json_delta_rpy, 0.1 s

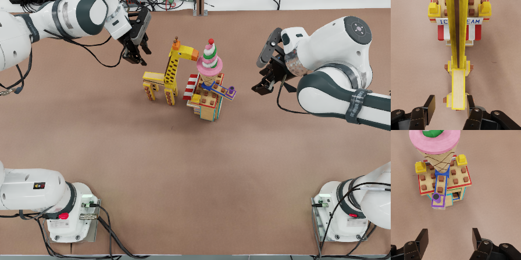R 360 -183 310, 21 35 -91, 89 -45 3, 67. L 493 219 267, -8 -34 -94, -96 28 -2, 50. Camera -89 23 1038, 35 1 -94, 0 -100 -1

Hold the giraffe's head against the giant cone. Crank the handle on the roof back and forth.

{"right": {"position": {"x": -1.7, "y": 7.2, "z": -1.0}}, "left": {"position": {"x": 0.0, "y": -0.5, "z": 8.2}}}
